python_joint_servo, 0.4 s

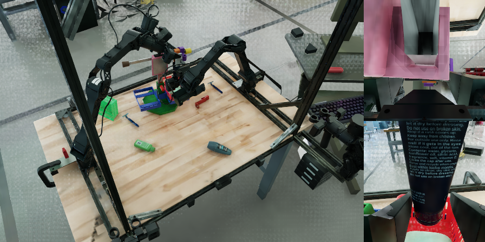R joints 1 118 80 -62 78 104, 169 -105 152, 98 -4 -21, -5 -100 -6, 39. L joints 25 126 131 -44 30 21, 164 -102 294, -17 -83 -53, 98 -19 -1, 66. Camera -791 462 1036, 57 -36 -74, -53 -85 0
right.servo_j([0.010, 2.063, 1.388, -1.079, 1.358, 1.810])
right.gripper.move(0.039)
left.servo_j([0.435, 2.200, 2.289, -0.767, 0.521, 0.360])
left.gripper.move(0.066)

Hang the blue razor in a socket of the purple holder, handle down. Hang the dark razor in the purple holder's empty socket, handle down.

right.servo_j([0.045, 2.100, 1.447, -1.253, 1.349, 1.963])
right.gripper.move(0.040)
left.servo_j([0.448, 2.159, 2.260, -0.772, 0.534, 0.368])
